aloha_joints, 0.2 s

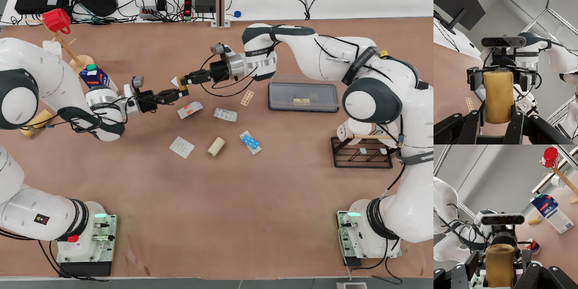R joints 24 54 21 -81 92 116 -91, 477 157 229, -27 96 -1, 68 19 -71, 68. L joints -20 20 0 -144 -123 100 121, 449 150 200, 28 -96 0, -68 -19 71, 37. Camera -85 18 1038, 36 1 -93, 0 -100 -2
[-0.341, 0.350, 0.001, -2.507, -2.151, 1.744, 2.119, 0.42, 0.413, 0.941, 0.372, -1.406, 1.611, 2.025, -1.585, 0.77]

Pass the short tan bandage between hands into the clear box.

[-0.340, 0.347, 0.002, -2.509, -2.150, 1.742, 2.117, 0.00, 0.413, 0.941, 0.372, -1.406, 1.611, 2.025, -1.585, 0.72]
